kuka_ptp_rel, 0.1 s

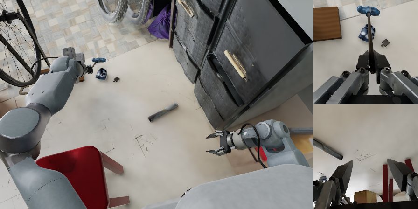R joints -91 61 40 122 154 23 79, 256 -183 242, 16 52 -84, -96 29 -1, 59. L joints -17 -60 87 -43 -117 31 -4, 747 293 239, 48 -11 -87, -7 -99 9, 8. Camera 114 81 1194, 37 -8 -93, -21 -98 0

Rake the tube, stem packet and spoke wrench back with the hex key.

R: GRIP(59.6)
L: PTP_REL {A1 0.85, A2 -1.63, A3 0.66, A4 3.20, A5 0.68, A6 1.95, A7 2.20}
L: GRIP(0.0)
